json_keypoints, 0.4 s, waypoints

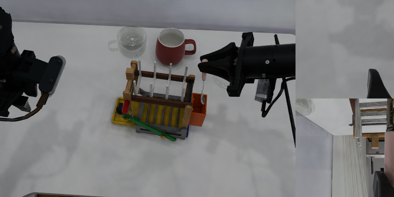R 372 -115 257, 29 84 -46, -95 31 -2, 12. L 310 254 188, 0 5 -100, -100 9 0, 29. Camera 8 -16 694, 54 3 -84, 5 -100 0
{"right": {"points": [337.4, -215.6, 311.9, 386.9, -119.6, 257.1, 356.8, -109.8, 256.4]}, "left": {"points": [309.3, 248.0, 308.3, 285.1, 256.5, 188.5, 334.0, 252.1, 188.4]}}

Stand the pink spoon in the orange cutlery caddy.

{"right": {"points": [339.5, -212.2, 279.0, 383.3, -114.9, 223.2, 364.3, -108.7, 222.8]}, "left": {"points": [309.3, 247.9, 308.2, 284.7, 256.7, 188.5, 334.4, 252.2, 188.3]}}
